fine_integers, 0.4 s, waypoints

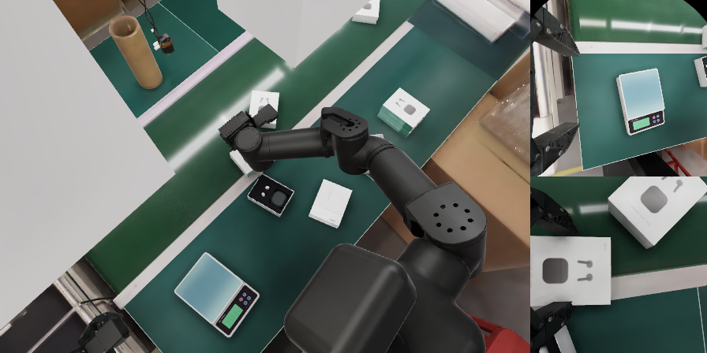R 517 -254 2, -3 -17 -98, -99 13 0, 98. L 341 334 160, -3 -37 -93, -100 9 0, 108. Camera 166 59 1075, 24 -25 -94, -72 -69 0
51727,-25367,237,19825,-22559,1711,9784,34116,33436,16022,19087,-21008,3737,10785

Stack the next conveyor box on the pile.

50151,-27775,4757,20848,-21654,1809,9452,34107,33430,16002,19084,-21006,3742,10796
